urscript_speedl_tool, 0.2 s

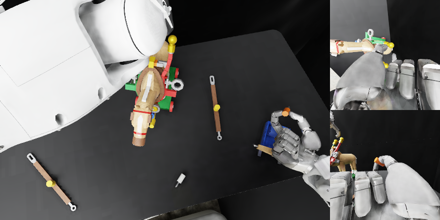R 332 553 190, -32 -60 73, 76 -62 -18, 11, tips -36 -91 190, -35 -109 191, -18 -80 94, 2 -81 88, 23 -81 82. L -56 387 321, -47 76 44, 68 -1 73, 32, tips -41 80 195, -40 119 195, -17 77 97, 3 78 91, 24 78 85. Camera 727, 0 94 34, 100 0 0

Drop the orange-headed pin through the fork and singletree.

speedl(in_tool([0.041, -0.009, -0.055, -0.76, -0.78, 0.36]), a=5) # right
rq_move(255) # right
set_thumb([0.000, 0.000, 0.000]) # right
set_index([0.000, 0.000, 0.000]) # right
set_middle([0.000, 0.000, 0.000]) # right
set_ring([0.000, 0.000, 0.000]) # right
set_little([0.000, 0.000, 0.000]) # right
speedl(in_tool([0.000, 0.000, 0.000, 0.00, 0.00, 0.00]), a=5) # left
rq_move(167) # left
set_thumb([0.000, 0.000, 0.000]) # left
set_index([0.000, 0.000, 0.000]) # left
set_middle([0.000, 0.000, 0.000]) # left
set_ring([0.000, 0.000, 0.000]) # left
set_little([0.000, 0.000, 0.000]) # left
